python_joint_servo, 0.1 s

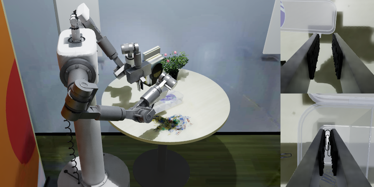R joints 153 -111 -125 -42 42 99 -75, 415 99 31, -17 30 -94, 87 49 0, 6. L joints -123 -98 156 -123 -33 142 -29, 360 178 141, 9 8 -99, -87 -48 -11, 16. Camera 114 -1554 1297, 12 82 -56, 99 -14 0
right.servo_j([2.668, -1.937, -2.176, -0.741, 0.740, 1.734, -1.313])
right.gripper.move(0.006)
left.servo_j([-2.142, -1.718, 2.719, -2.141, -0.581, 2.473, -0.498])
left.gripper.move(0.016)

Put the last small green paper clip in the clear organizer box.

right.gripper.move(0.005)
left.gripper.move(0.015)
